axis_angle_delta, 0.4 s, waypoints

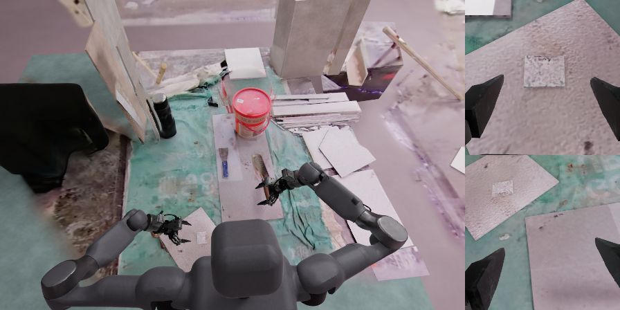R 426 -119 233, 0 71 -70, 100 0 0, 84. L 304 220 106, 0 -71 -71, -100 0 0, 80. Camera -102 40 1422, 55 -4 -84, -6 -100 1

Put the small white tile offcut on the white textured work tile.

right position: 0.0 0.0 0.0; rotation: -0.16 -0.42 0.90 0.1; gripper: 8.5
left position: -0.1 -0.2 0.1; rotation: 0.82 -0.46 -0.35 0.2; gripper: 8.1
